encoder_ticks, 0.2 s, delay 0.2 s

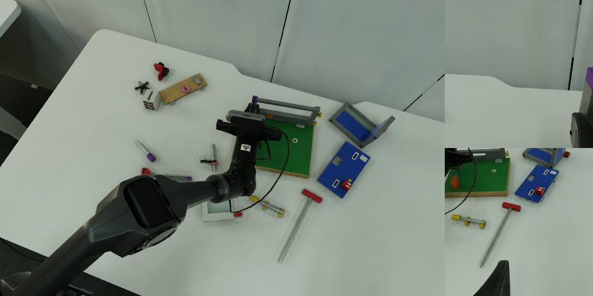R joints 3 1 -28 4 62 -3, 114 -284 281, 84 14 -53, 15 -99 -3, 100. L joints -39 153 -99 -58 -56 34, 564 45 82, 98 10 -17, 10 -99 0, 14. Camera 164 -1 733, 38 13 -92, 31 -95 0
2080,2063,1727,2091,2753,2010,100,1607,3784,926,1392,1413,2430,14

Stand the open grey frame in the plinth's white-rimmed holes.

2080,2063,1727,2091,2753,2010,100,1607,3806,918,1395,1415,2421,0
